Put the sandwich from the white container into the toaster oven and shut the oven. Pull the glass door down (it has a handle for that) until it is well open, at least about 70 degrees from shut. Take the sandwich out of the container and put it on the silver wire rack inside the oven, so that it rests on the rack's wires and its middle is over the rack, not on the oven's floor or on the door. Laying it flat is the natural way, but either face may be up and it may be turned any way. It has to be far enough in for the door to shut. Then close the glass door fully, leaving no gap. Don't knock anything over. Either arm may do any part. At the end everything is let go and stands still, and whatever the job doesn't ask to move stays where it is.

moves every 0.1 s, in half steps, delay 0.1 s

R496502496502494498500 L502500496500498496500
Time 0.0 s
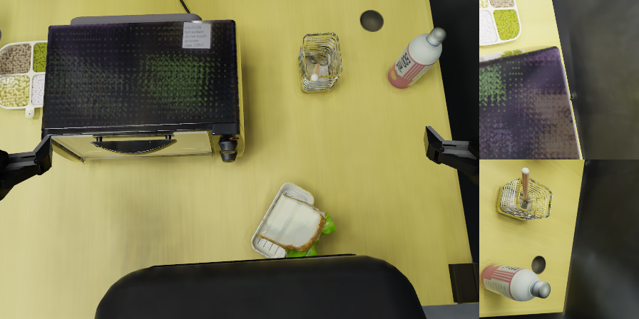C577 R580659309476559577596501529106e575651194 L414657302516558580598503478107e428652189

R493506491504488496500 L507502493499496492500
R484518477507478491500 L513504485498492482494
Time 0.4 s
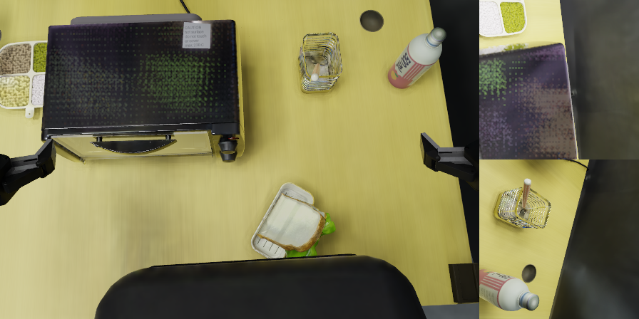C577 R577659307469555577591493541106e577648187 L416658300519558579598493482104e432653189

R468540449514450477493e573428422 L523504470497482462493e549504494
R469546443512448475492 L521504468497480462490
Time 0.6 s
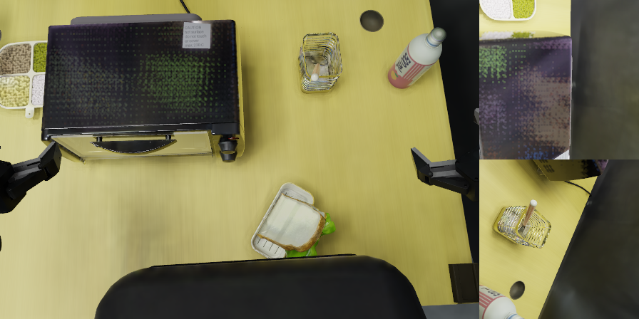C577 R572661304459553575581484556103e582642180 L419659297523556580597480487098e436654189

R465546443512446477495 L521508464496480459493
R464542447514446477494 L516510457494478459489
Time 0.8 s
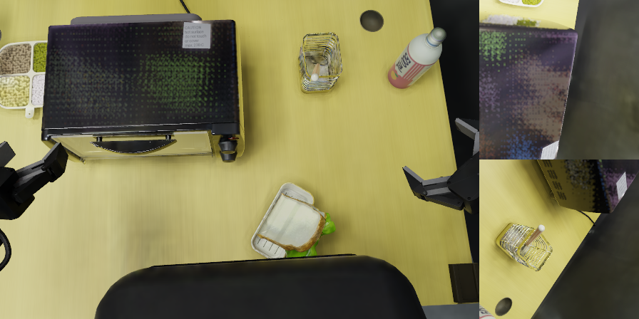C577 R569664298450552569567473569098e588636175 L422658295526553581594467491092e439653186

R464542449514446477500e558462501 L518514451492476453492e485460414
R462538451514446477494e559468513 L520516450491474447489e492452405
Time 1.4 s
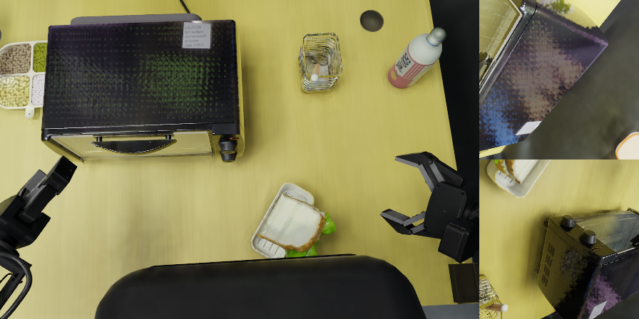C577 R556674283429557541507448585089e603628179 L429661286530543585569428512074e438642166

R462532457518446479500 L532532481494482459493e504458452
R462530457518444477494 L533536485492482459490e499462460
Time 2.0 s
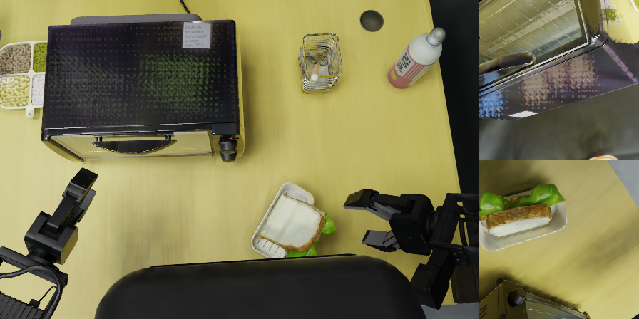C577 R544684268429570510448439560079e613627193 L438669283531534589528407525057e441633156

R476516476511466487500 L527524492496490476500
R483508484509476491500 L517516493497494484500
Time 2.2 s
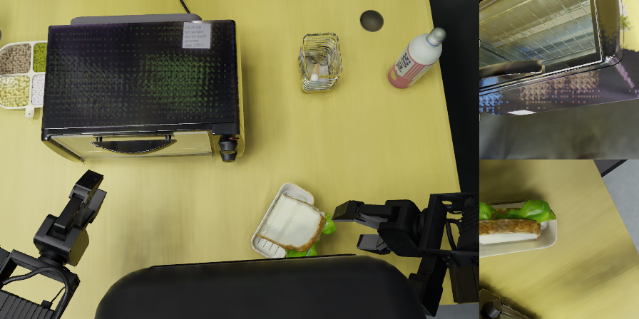C577 R542687265432573503437440549078e614627197 L441671283531532590517405528053e441632155

R489504491506486497500 L510510497497496488500e475486490
R494502497502494498500 L504506498499498494500e467486491
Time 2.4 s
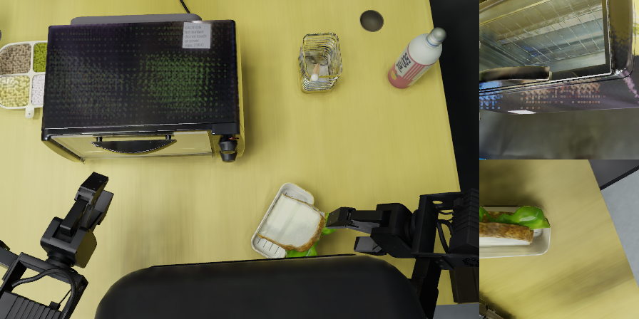C577 R540687264434575500432440542078e615628199 L442672282530530590511405528052e441631154

L508506495
L502504496
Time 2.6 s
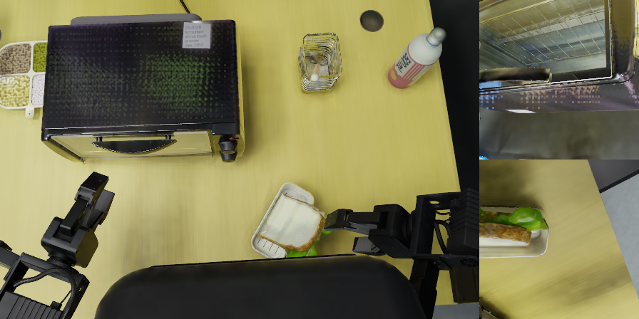C577 R540688263434575500431440541078e615628199 L442673282530530590510405529052e438630154

hold
hold
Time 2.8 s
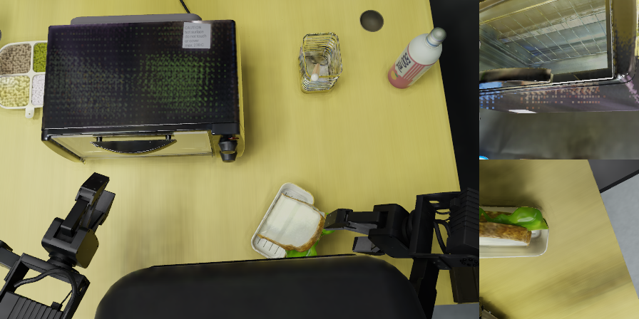C577 R540688263434576500431440541078e615628199 L442673282530530590510405529052e438630154

R494516497502500504500 L507508511504500500500
R490532497501500508500 L512512523508498499500
R482552494499502512494 L523518540516498495495e482526527
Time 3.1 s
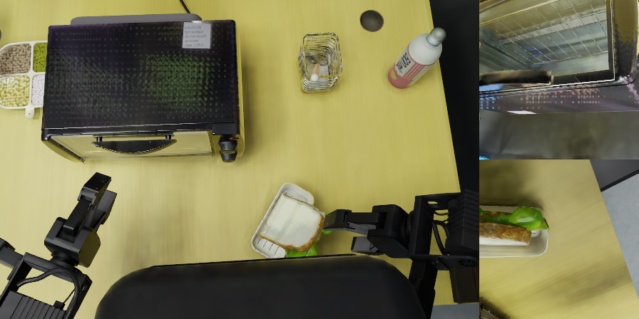C577 R539690263433574500432439540078e614629199 L443674283530529591510404527052e438631155

R476562496499504516494 L528522553520498496495e475534536
R480544494499504512500 L527520534512502499500
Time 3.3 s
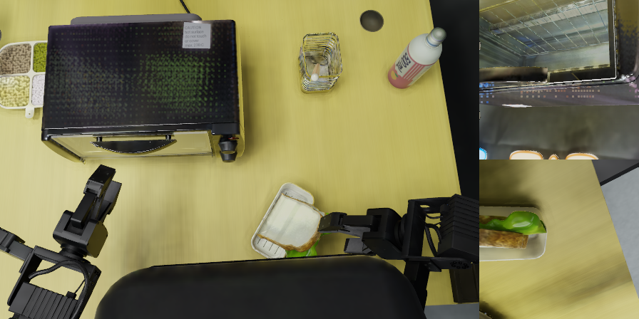C577 R537695263430571501435435540075e611632200 L445676288529522593508403521049e437634157

R476534498499502506493 L523512538510500497495
R466538501500500504493 L520514550510498497500e476532540
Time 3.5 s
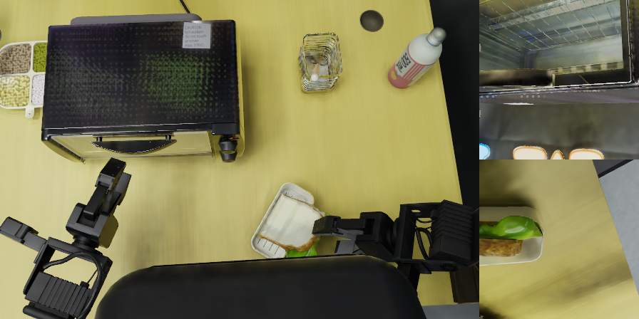C577 R535700262427569501438433541072e608635200 L448678291530518594508402517047e436637160

R460538501500500502490 L519510554506500499494e464530543
R462534503500500502493 L522506546
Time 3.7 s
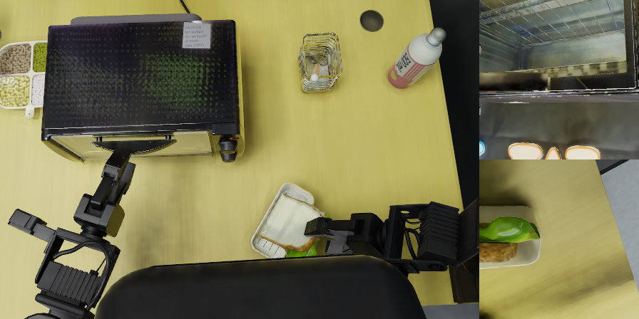C577 R532704262427568501438433541066e606637200 L449680296528515595507401514044e434640164

R476518502500502502460 L512500527502502500465
R492504501500502502460 L503496510502500500467e491504509
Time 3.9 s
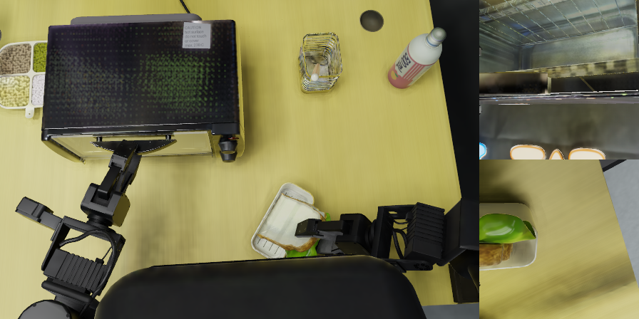C577 R528707262427568501438433541056e603640201 L451680300530515594507401514035e432642167

R498500500500500500467 L500500502500498500479e490498501
R500502498500500500484 L500502500498500500489
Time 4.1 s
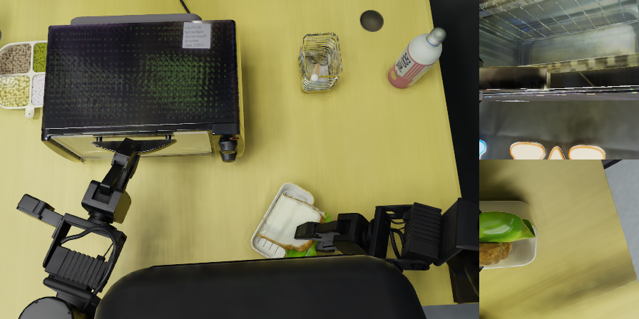C577 R528707262426568502439432541033e603640201 L451680300529514595507401513020e432642168

R500500498500500500484 L500502500498500500489
R500500498500500500484 L500502500500500500489
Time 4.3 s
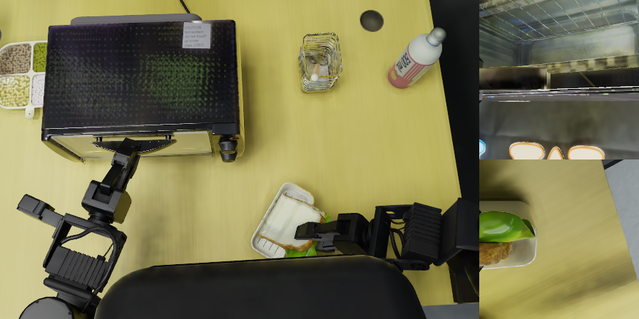C577 R528707262426568502439432541032e603640201 L451680300529514595506401513020e431642168

hold
hold
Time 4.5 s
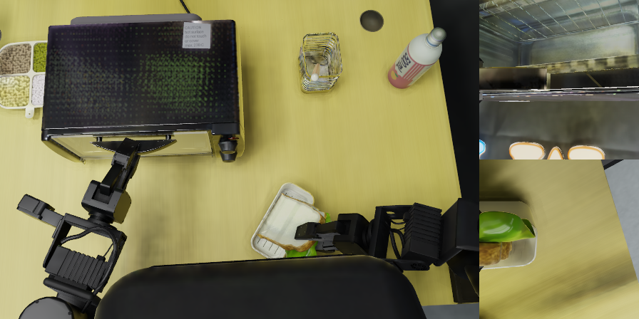C577 R528707262426568502439432541032e603640201 L451680300529514595506401513020e431642168

R502488498 L501504488502500502490
R504476496 L502508474506500501490
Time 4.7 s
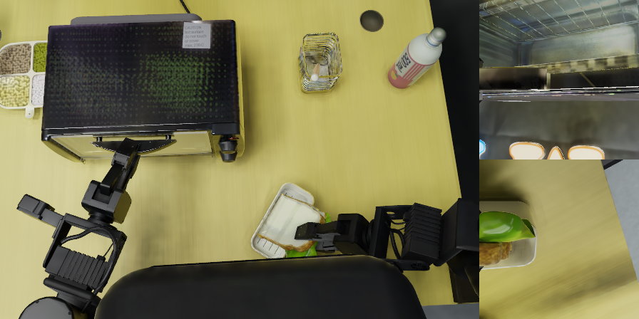C577 R528707262426568501439432541032e603640200 L451680300529514595507401512020e431642168

R508460497 L502514454510500501490
R512450495 L503518440512500501490e468470473
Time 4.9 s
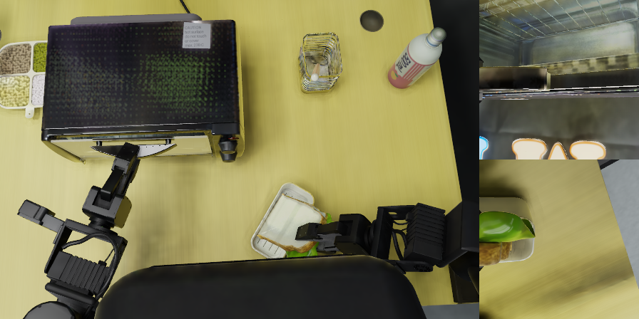C577 R528703262426567501439432541032e604639200 L451680297529510595507401509021e431641166

R510446495 L504526434510500499490e462468475
R506448495502502500490 L504534430508502499490
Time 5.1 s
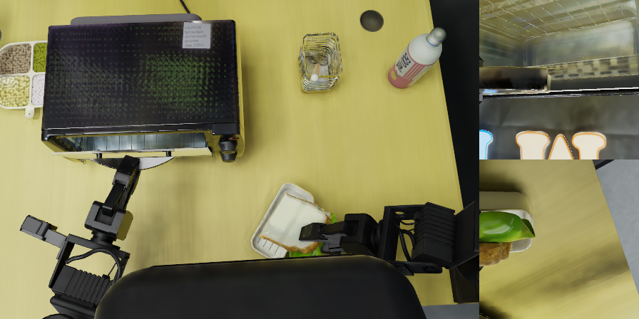C577 R529698261426567502439432541032e606637198 L451682292529505596508400503022e429638163

R480454498510506505490 L503542438502500500523
R458462500517510510490 L503546446496500500522
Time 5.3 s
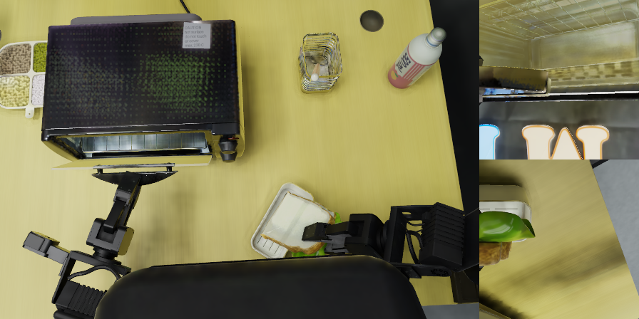C577 R529693261426567504440431541032e606635196 L452684286529502596508400500026e427636162

R438478503521514514490 L502550454492500497524e482488494
R431494506521516516490 L501546462494500497512e478492500
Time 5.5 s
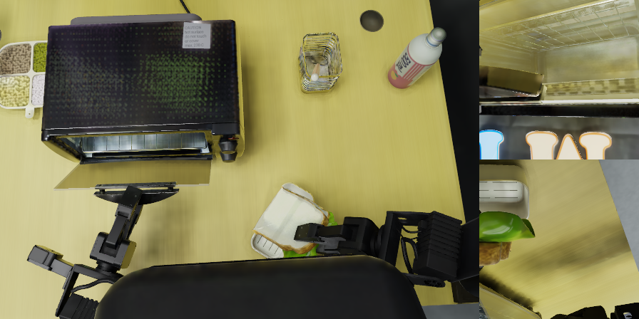C577 R524690262424564511444426538032e603636191 L452690280529504596508400502044e427635160

R449496504513512511490e461510466 L504528476496502500506
R448496503513512511490e461508468 L502530480494500499500
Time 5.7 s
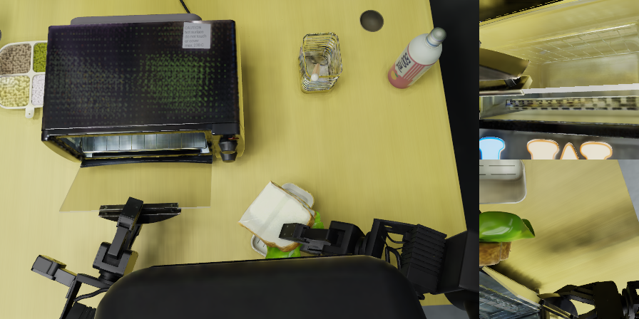C577 R518689263422559520450421535032e597638186 L452694277529507595508400505052e425634160

R435500506519514514490 L502540476492500497500
R446498499513510511490 L502532480492500497500
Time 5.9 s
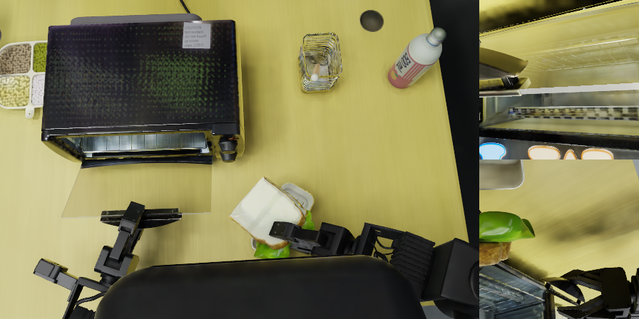C577 R512690264421555527454417532032e593638183 L452698275530510595508401507053e425634160

R450496502513510511490 L503528486492500497500e485500507
R447498507515510511490 L503534486490498497500e483502509
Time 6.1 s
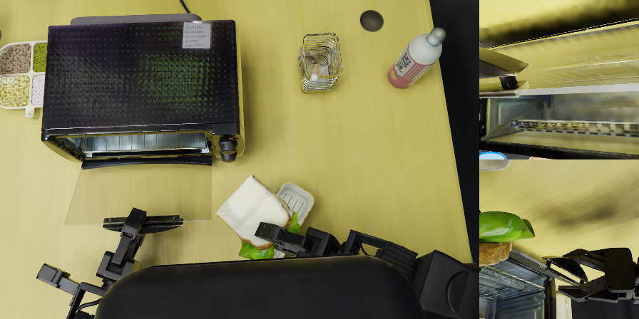C577 R507690264420550533458414529032e587639179 L452702273529513595508401511053e425634161

R446498501513510511490 L503534486490500499500
R470498501507506507490e499496494 L503516494
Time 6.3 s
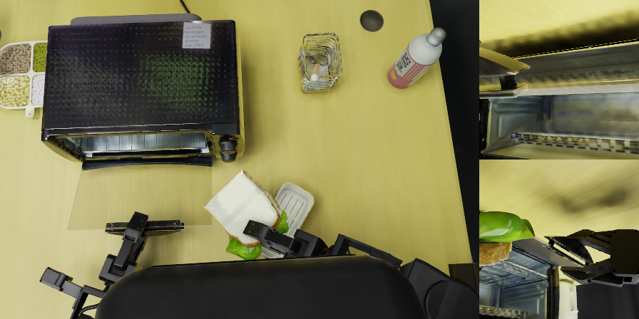C577 R502689265420545539462411525032e583640177 L452706271529517594508401515053e423634161

R474500498504504504490e512496501 L502510496
R474502500508504505490 L502512498498500498500
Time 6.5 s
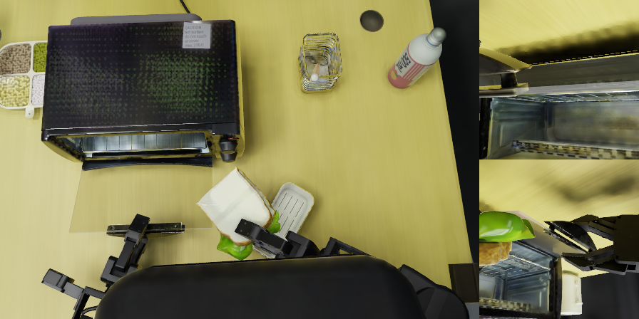C577 R499689265420542542465410524032e582640176 L452708270529518594508402517053e423635162

R472500500507504507490 L502512498
R478500500506504505490 L502508498498500498500
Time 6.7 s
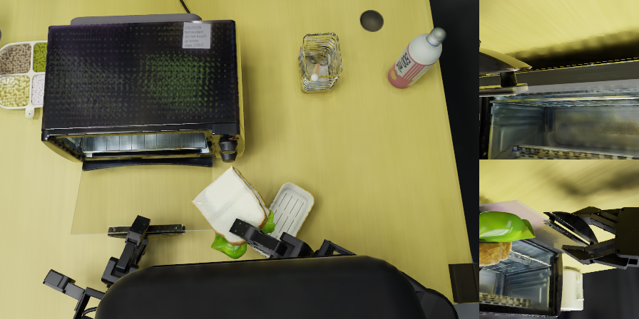C577 R496689265420540544467408522032e582640176 L452710270529520594508402518053e423635162

R484500501e508500505 L502506498e489502507
R486500499502502502490e515500507 L502504500e487502507
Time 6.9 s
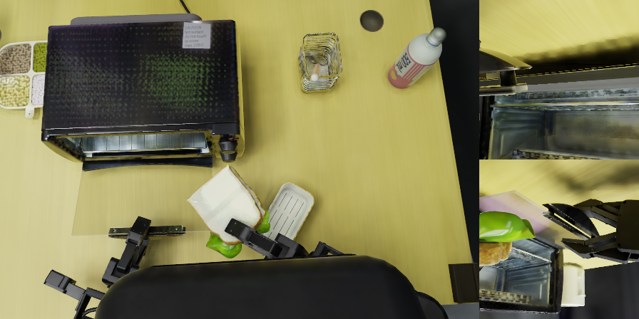C577 R494689266420538546468407521032e581640175 L452711269529521593508402519053e423635162

R488500499504502502490 L502502500
R488500499 L502500500500500498500
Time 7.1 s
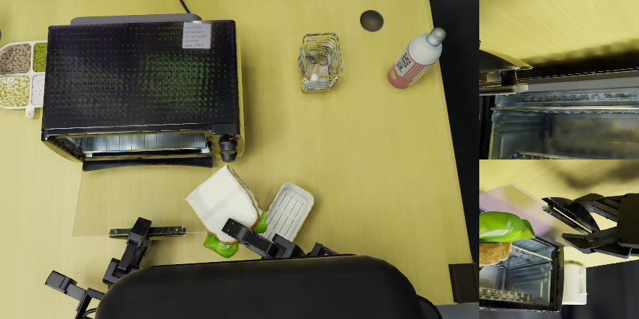C577 R493689266420537547469407520032e582640176 L452712269529521593508402519053e422636163

R488502501504502502490 L502502500
R488500501e507502507 L502502500
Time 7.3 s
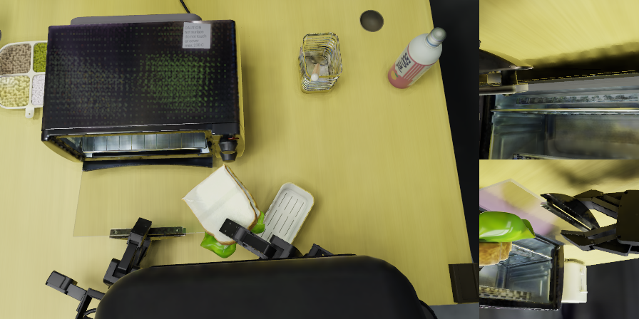C577 R492689266420536548470407519032e582640176 L452713269529521593508402520053e422636163

R492500499e515500509
L502496502
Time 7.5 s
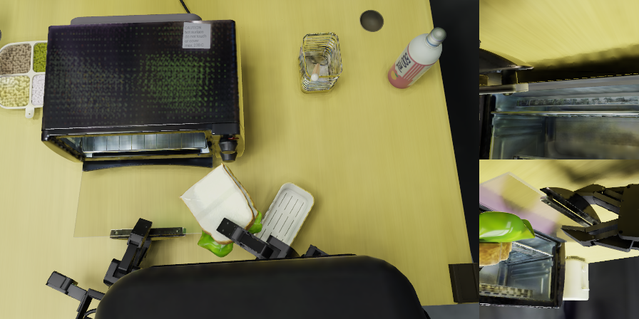C577 R491689266420535549471406519032e582640176 L452714269529522593508402520053e422636163

L502494502
L502494502
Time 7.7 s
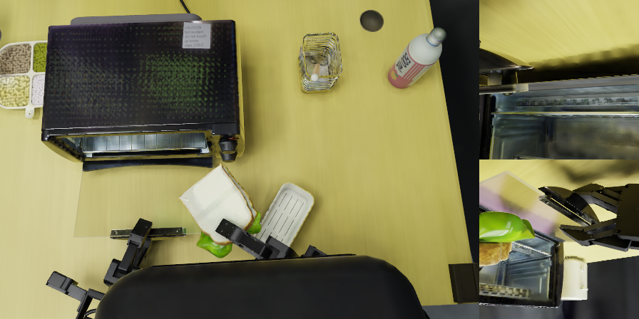C577 R491689265420535549471406518032e583640177 L452714268529522593508402520053e422636164

L502494502
L502496502
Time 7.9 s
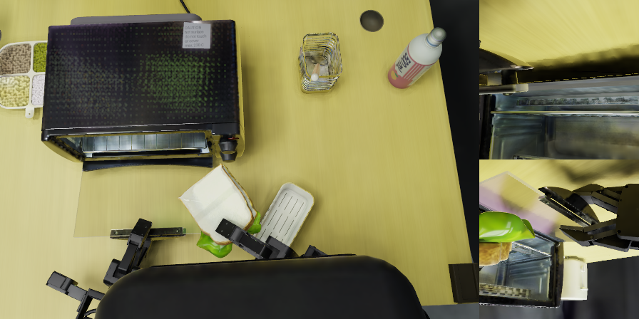C577 R491689266420535549471406518032e583640177 L452713269529521593507402520053e422636164

L502496502
hold
hold
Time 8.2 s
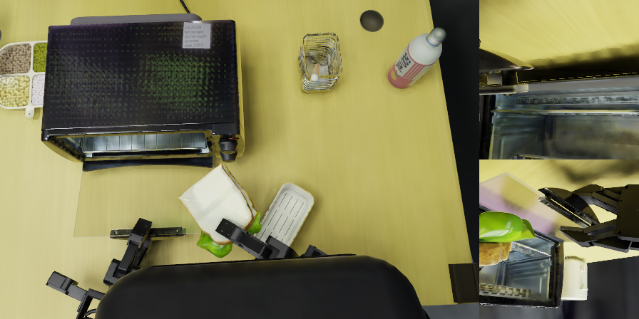C577 R491689266420535549471406518032e583640177 L452713269529521593507402520053e422636164

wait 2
R489502507502504502490
R479504512504506504490
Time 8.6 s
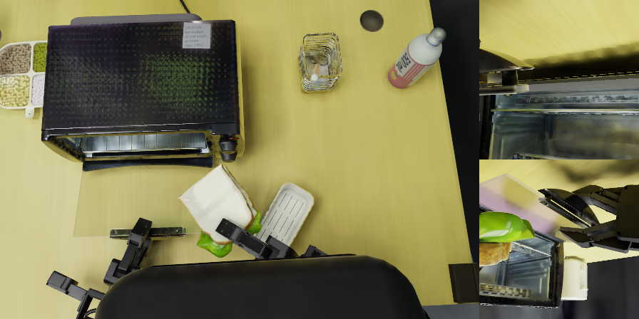C577 R491690266420535549471406518032e583640177 L452713269529521593507402520053e422636164

R454504520503508506490
R439508529505510508490e462528523
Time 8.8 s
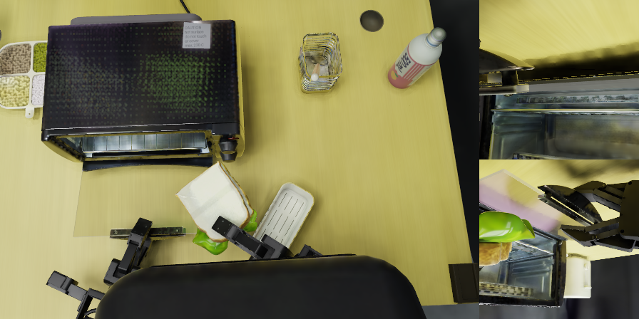C577 R488691267421533552472406518032e580641177 L452713269529521593507402519053e422636163

R448502524503508508490e480522526
R450506526504508504490
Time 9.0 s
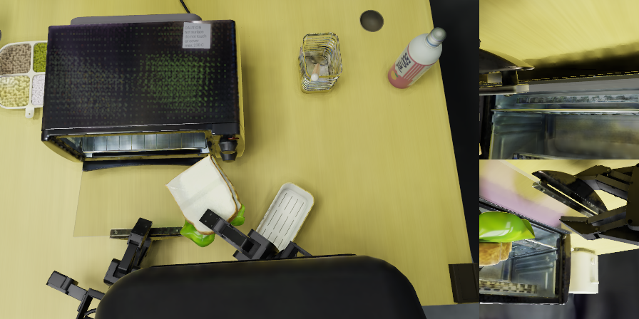C577 R482691270422530555476405518032e576644179 L452713269529521593507402519053e422636163

R445506537505512506490
R445504535505510508490e467526535
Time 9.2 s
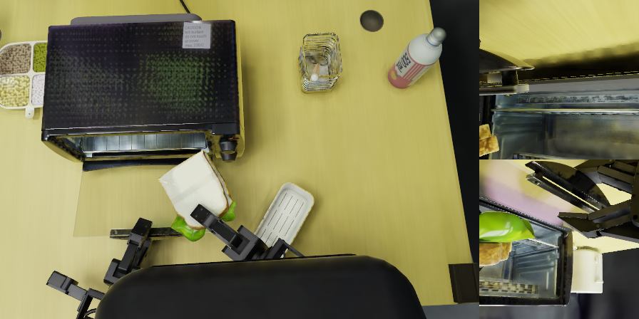C577 R478693273424528559477404517032e573646181 L452713269529521593507402519053e422636163

R452506544503510506490e478526546
R453508550506510505490
